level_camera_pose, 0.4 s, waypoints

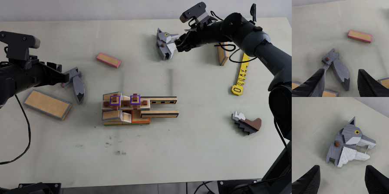R 146 561 500, -42 75 51, 77 0 64, 54. L -246 479 319, 12 71 69, 99 0 -17, 43. Camera 717, 2 90 44, 100 -2 0
R537640375458575551577500564054 L438620330512571569599500483043

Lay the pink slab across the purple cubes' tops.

R519646376448573544565501576053 L438620329511572569599500484044
